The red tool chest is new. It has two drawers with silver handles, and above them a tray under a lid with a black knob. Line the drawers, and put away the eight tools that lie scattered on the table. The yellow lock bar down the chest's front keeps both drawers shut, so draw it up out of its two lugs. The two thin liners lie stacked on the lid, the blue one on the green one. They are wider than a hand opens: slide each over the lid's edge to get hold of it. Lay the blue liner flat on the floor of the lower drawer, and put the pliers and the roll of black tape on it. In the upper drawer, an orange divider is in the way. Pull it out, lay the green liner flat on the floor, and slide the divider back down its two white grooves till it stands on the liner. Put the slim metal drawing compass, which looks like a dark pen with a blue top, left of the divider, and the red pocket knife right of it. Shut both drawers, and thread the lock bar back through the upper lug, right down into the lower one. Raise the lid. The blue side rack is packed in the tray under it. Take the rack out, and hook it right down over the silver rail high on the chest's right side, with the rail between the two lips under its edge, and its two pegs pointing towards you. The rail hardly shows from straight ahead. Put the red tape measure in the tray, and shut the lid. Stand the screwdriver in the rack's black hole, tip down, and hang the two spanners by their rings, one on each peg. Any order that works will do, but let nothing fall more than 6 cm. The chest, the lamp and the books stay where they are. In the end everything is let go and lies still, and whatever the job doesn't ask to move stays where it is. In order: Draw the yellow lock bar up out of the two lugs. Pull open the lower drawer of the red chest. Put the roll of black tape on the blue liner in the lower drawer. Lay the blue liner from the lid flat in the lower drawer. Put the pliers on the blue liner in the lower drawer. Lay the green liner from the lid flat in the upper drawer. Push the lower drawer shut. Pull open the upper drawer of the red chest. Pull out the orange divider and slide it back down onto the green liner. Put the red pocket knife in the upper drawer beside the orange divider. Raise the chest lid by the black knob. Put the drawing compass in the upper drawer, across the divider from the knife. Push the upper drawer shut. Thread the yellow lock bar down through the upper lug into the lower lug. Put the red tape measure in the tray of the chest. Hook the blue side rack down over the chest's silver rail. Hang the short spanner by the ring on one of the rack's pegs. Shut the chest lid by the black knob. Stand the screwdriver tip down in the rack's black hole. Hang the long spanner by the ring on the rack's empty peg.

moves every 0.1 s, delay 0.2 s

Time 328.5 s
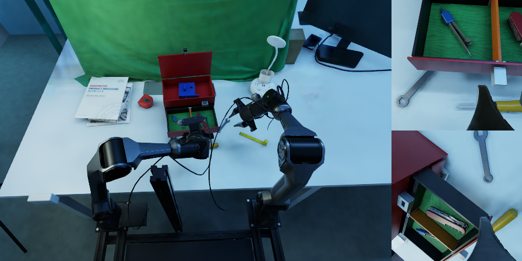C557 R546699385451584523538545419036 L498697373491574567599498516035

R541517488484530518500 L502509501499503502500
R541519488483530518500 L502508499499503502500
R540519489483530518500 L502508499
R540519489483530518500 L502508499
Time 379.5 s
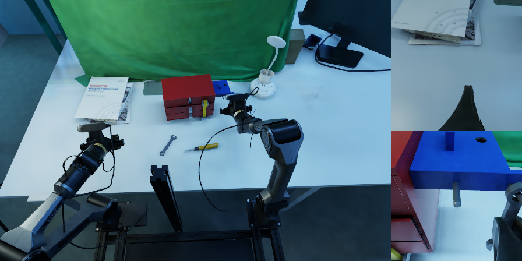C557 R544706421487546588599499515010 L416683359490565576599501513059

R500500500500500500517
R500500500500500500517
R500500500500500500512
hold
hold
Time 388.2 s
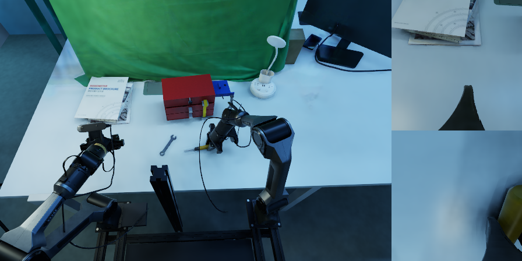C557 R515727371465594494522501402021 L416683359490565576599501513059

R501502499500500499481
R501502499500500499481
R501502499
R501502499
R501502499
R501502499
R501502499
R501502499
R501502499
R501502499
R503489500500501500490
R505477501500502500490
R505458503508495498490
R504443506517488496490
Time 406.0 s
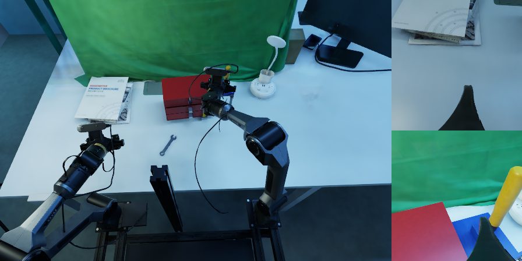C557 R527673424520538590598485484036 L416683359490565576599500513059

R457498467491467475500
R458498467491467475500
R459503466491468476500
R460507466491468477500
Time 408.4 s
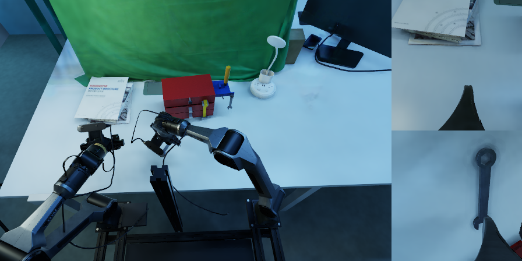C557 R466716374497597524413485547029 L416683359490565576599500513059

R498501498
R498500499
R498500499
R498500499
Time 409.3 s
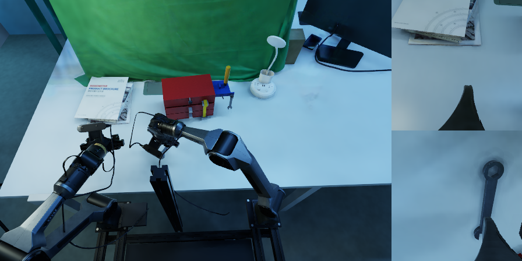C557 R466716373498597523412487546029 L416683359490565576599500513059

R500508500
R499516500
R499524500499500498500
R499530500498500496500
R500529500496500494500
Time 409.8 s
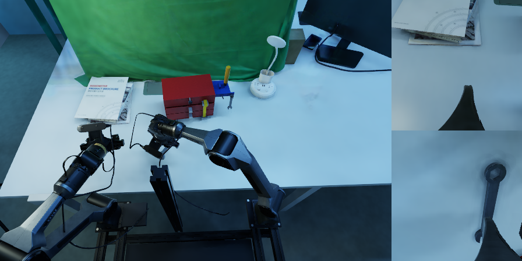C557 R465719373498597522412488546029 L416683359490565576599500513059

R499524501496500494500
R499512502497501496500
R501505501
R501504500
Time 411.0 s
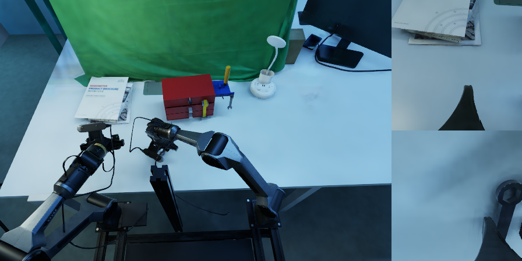C557 R465727373505598518412495547013 L416683359490565576599500513059

R501502499500500500490
R501502499500500500490
R501502499500500500490
R501502500
R501502500
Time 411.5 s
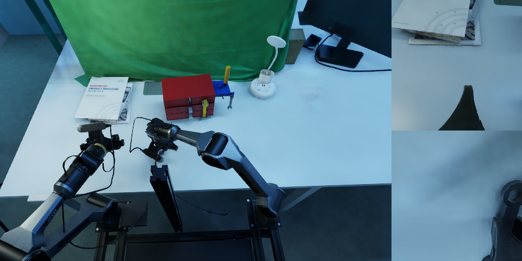C557 R465727373504598518412495547012 L416683359490565576599500513059

R501502499
R501502500
R501502500
R501502500
R501502500
R501502500
R502489500502500503490
R503477501505500507490
R514473505504509513490
R521468511503519519490
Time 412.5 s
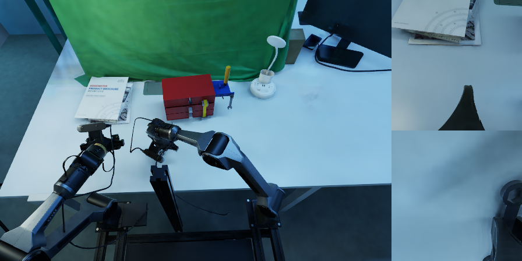C557 R466727372503598518412494546012 L416683359490565576599500513059

R527466519502527524490
R531467522501531526490
R532469521501533526490
R531469521502533526490
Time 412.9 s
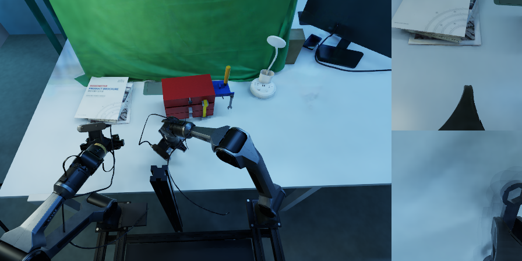C557 R479721375488597519432478570012 L416683359490565576599500513060

R530469520503533526490
R529469521504533526490
R530469522505534526490
R530468522505534526490
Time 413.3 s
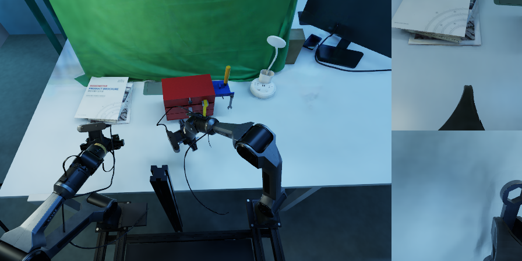C557 R492717379474593526470467589012 L416683359490565576599500513060

R531468522506533526490
R532467522507533526490
R533467523508533525490
R533467523509533525490
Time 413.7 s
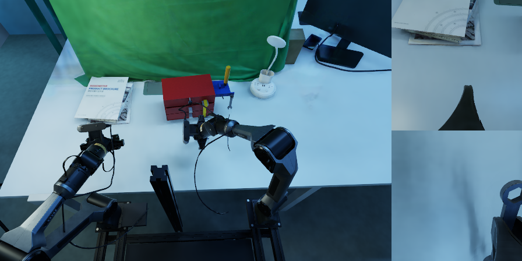C557 R505712383465585539514463592012 L416683359490565576599500513060

R534467523510533526490
R535466524511533526490
R537466524512532526490
R537465524513532526490
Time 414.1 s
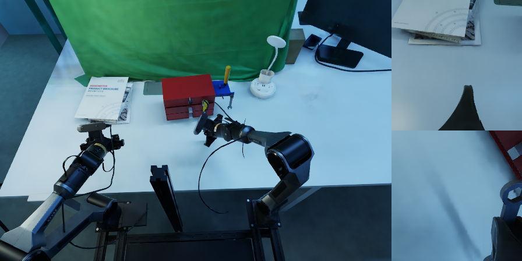C557 R517708387465574557555467577012 L416683359490565576599500513060

R536466524514531526490
R534467524514531526490
R532469528514530525490
R531471532515528523490
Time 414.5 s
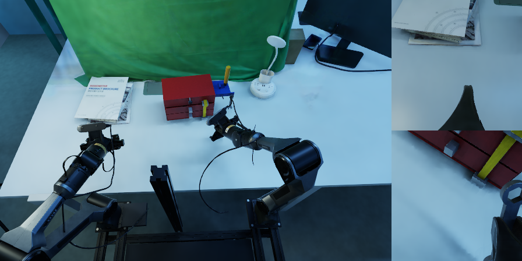C557 R528704392470562573582478553012 L416683359490565576599500513060

R520480539514525521490
R509491543512522520490
R501493541510514513490
R496488540509507508490
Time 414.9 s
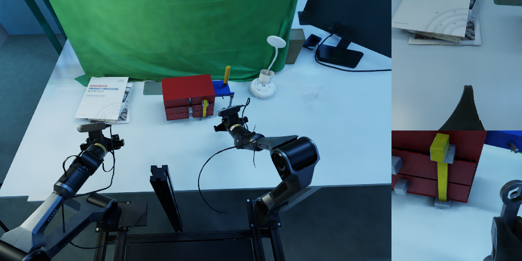C557 R535704401483550585597494524012 L416683359490565576599500513060

R495483529508502504490
R495481519507500503490
R497480513507500502490
R497480511507500501490
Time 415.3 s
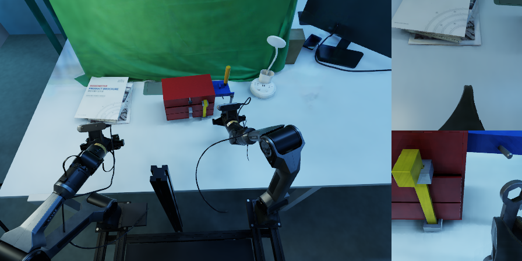C557 R535707408486548586599499516012 L416683359490565576599500513060

R497480511507500501490
R497480511507500501490
R498483508506500501490
R498489505504499501490
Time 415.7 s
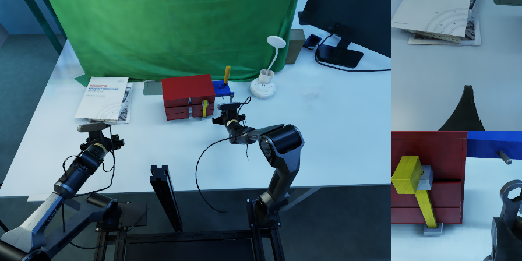C557 R534705409486546588599500516012 L416683359490565576599500513060

R499493502
R499496501
R500497500
R500497500
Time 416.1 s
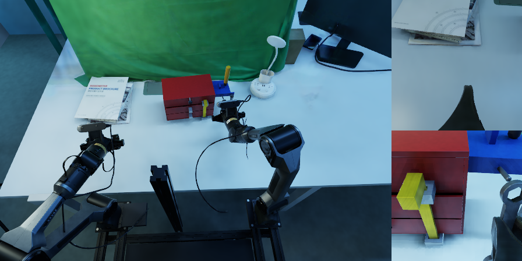C557 R534703411485543589599499517012 L416683359490565576599500513060

R500498500
hold
hold
hold
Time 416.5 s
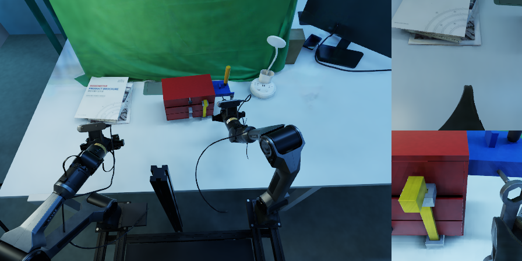C557 R534702411485542589599500517012 L416683359490565576599500513060

R500500503
R500500505
R499501507
R499504507
R499507504
R499508501
R499509499497500499490
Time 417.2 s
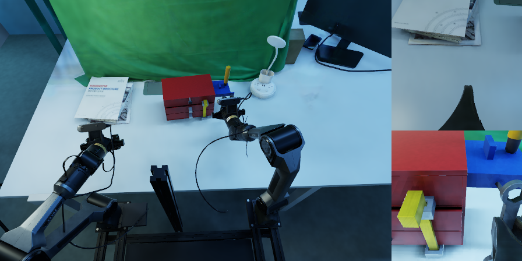C557 R534700413485540590599500517012 L416683359490565576599500513060

R499509499497500499490
R499509499
R499509499497500499490
R499508499
R499505499
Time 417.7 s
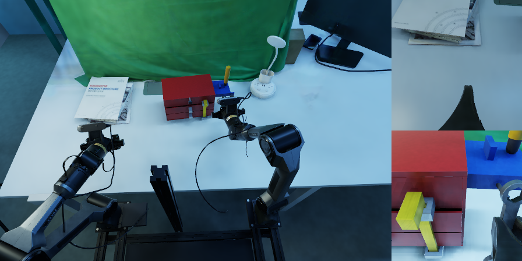C557 R534701413485541590599500517012 L416683359490565576599500513060

R499503499
hold
hold
hold
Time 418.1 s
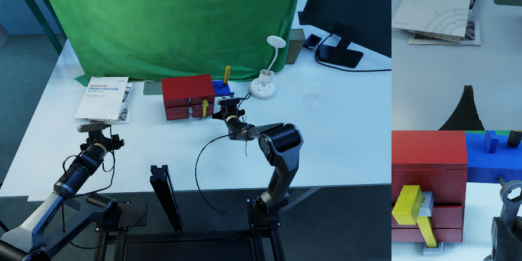C557 R534702413485542589599500516012 L416683359490565576599500513060

hold
R500501501
R500501502
R499501503
R499501503
R499501503
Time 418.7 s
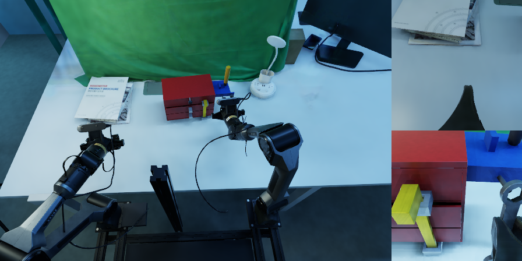C557 R534702414485543589599500516012 L416683359490565576599500513060

R499501503
R498500503
R499500504
R499500503
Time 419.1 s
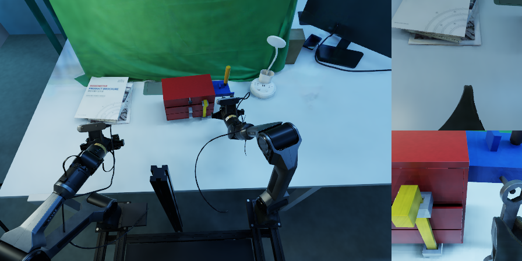C557 R533703415485543589599500516012 L416683359490565576599500513060

hold
hold
hold
hold
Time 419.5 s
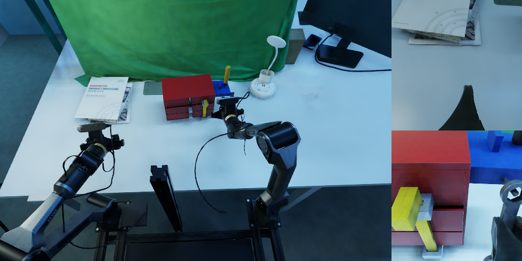C557 R533703415485543589599500516012 L416683359490565576599500513060

R500500503
R499502506
R500503508
R501503509
R501502506
R501500504
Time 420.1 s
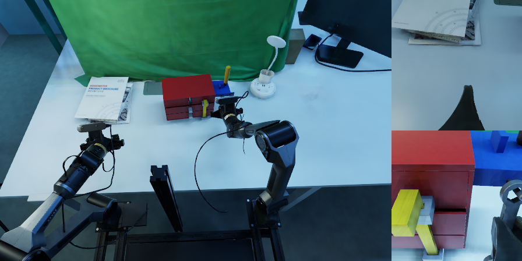C557 R532704418485543589599499517012 L416683359490565576599500513060

R502500501
R502500501
R502500501500501500517
R502500500500501500517
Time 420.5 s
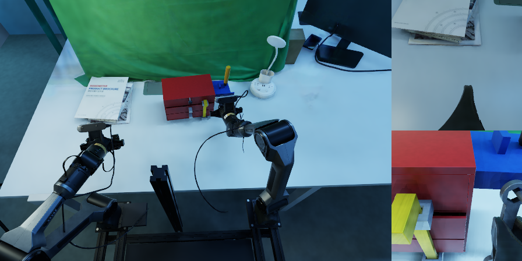C557 R532704418485543589599499517012 L416683359490565576599500513060

R502500500500500500512
R502501500
hold
hold
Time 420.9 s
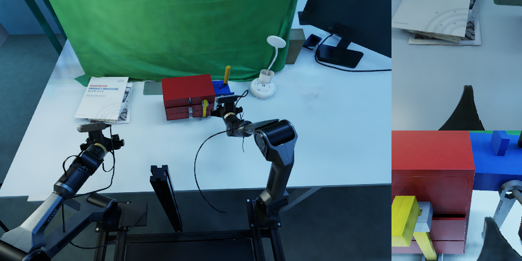C557 R533704418485542589599500517027 L416683359490565576599500513060

hold
hold
hold
hold
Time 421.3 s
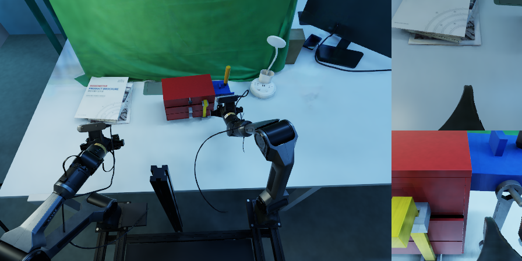C557 R533704419485542589599500517027 L416683359490565576599500513060

hold
hold
hold
hold
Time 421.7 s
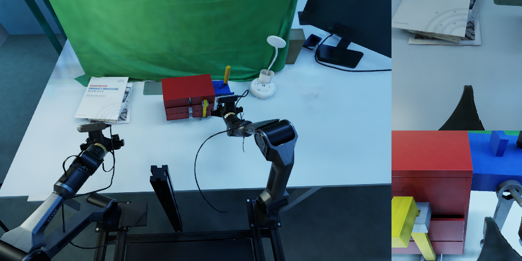C557 R533704419485542589599500517027 L416683359490565576599500513060

hold
R501496488
R502491476
R514489460498500499500
R526488451496500499500
R538492444494500499500
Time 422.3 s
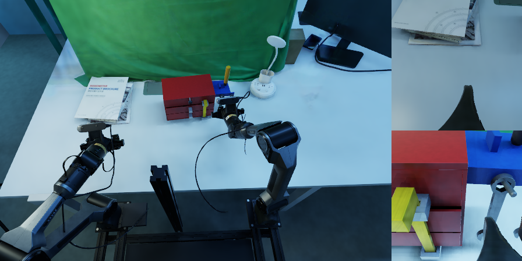C557 R536701410485543589599500517027 L416683359490565576599500513060

R546495442493500499500
R538497453494500499533
R527499464496499500533
R514499480498499500519
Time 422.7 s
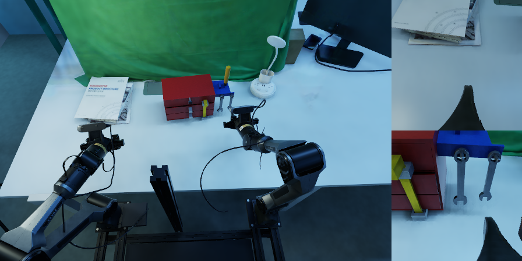C557 R550699393486549586599500516050 L416683359490565576599500513060

R505500490
R501500496
R500500498
hold
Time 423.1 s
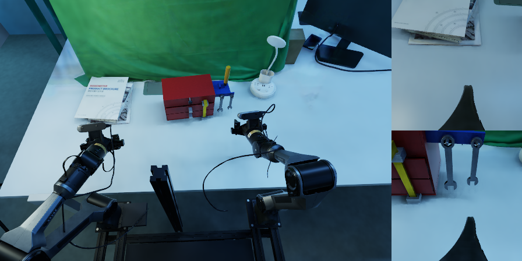C557 R553698390486550585599500516060 L416683359490565576599500513060

hold
hold
hold
hold
hold
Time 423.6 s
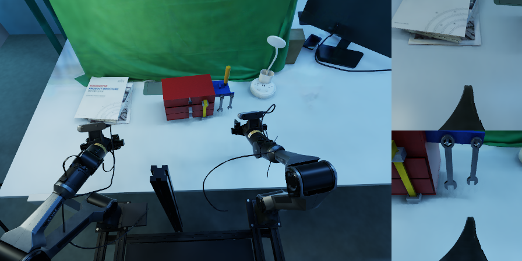C557 R553698390486550585599500517060 L416683359490565576599500513060

hold
hold
hold
hold
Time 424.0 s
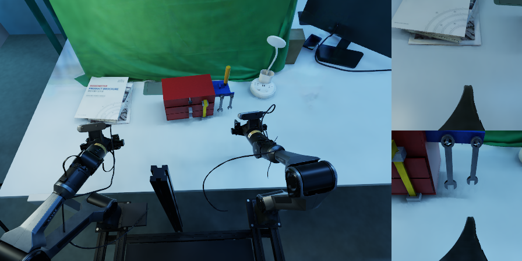C557 R553698390486550585599500517060 L416683359490565576599500513060

hold
hold
hold
hold
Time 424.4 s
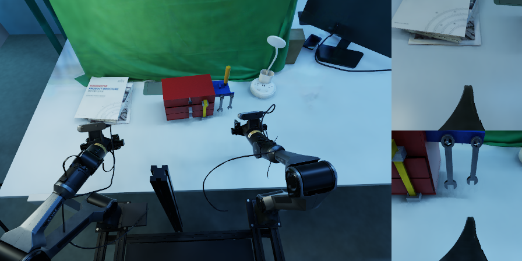C557 R553698390486550585599500517060 L416683359490565576599500513060

hold
hold
hold
hold
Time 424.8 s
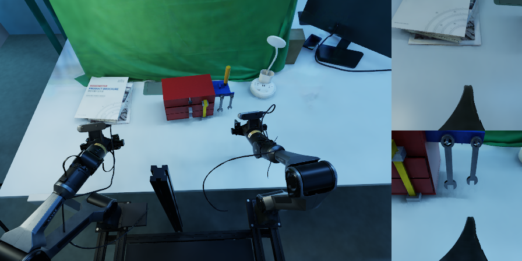C557 R553698390486550585599500517060 L416683359490565576599500513060

done
